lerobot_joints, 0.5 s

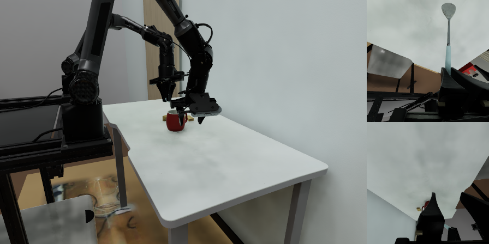R joints -7 109 -52 34 43 65, 310 -250 147, 6 36 -93, -98 18 1, 59. L joints -42 129 -101 -21 58 -69, 296 -83 190, -13 -34 -93, 60 -78 20, 11. Camera -33 -897 389, 42 85 -32, 90 -44 0
{"right_j1.pos": -6.5, "right_j2.pos": 108.6, "right_j3.pos": -52.4, "right_j4.pos": 34.3, "right_j5.pos": 42.9, "right_j6.pos": 65.3, "right_grip.pos": 59, "left_j1.pos": -42.1, "left_j2.pos": 128.8, "left_j3.pos": -101.0, "left_j4.pos": -21.3, "left_j5.pos": 57.7, "left_j6.pos": -68.6, "left_grip.pos": 11}

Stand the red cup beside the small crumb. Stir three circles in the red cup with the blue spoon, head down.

{"right_j1.pos": -6.5, "right_j2.pos": 108.6, "right_j3.pos": -52.4, "right_j4.pos": 34.3, "right_j5.pos": 42.9, "right_j6.pos": 65.3, "right_grip.pos": 58, "left_j1.pos": -53.1, "left_j2.pos": 139.8, "left_j3.pos": -107.2, "left_j4.pos": 2.3, "left_j5.pos": 53.8, "left_j6.pos": -76.0, "left_grip.pos": 5}
